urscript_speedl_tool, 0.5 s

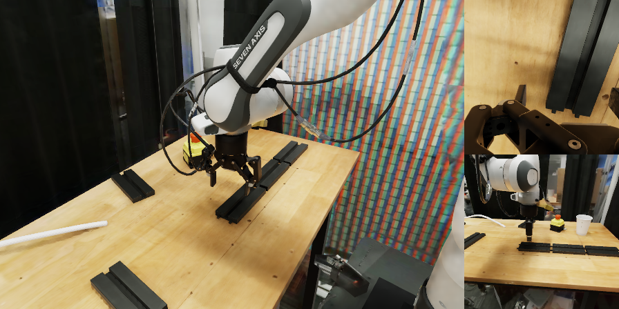R -6 453 657, -3 100 -1, 92 2 -38, 88. Camera 508, 0 47 88, 100 0 0

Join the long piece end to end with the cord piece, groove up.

speedl(in_tool([-0.254, -0.106, 0.003, -0.01, 0.01, -1.10]), a=5)
rq_move(0)
